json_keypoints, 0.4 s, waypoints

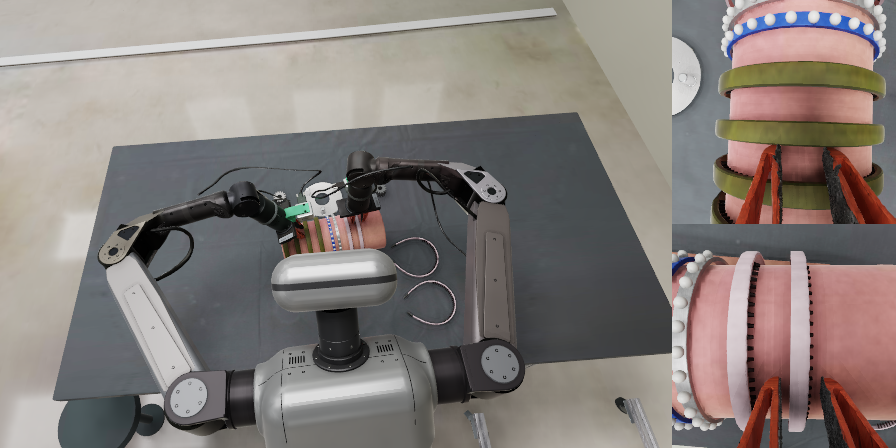R 452 -85 214, 1 0 -100, 11 -99 0, 21. L 438 78 210, 5 -47 -88, -99 -12 0, 22. Camera -95 10 1200, 48 -3 -88, -10 -99 -2
{"right": {"points": [451.4, -84.6, 334.2, 449.8, -64.2, 214.1, 454.4, -105.0, 214.2]}, "left": {"points": [431.5, 134.2, 315.6, 416.7, 75.2, 210.0, 458.8, 80.2, 209.8]}}

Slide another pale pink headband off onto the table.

{"right": {"points": [452.6, -84.7, 333.3, 452.2, -74.9, 213.3, 454.5, -94.7, 213.3]}, "left": {"points": [431.1, 133.9, 311.5, 416.9, 76.0, 205.2, 458.7, 81.2, 205.2]}}
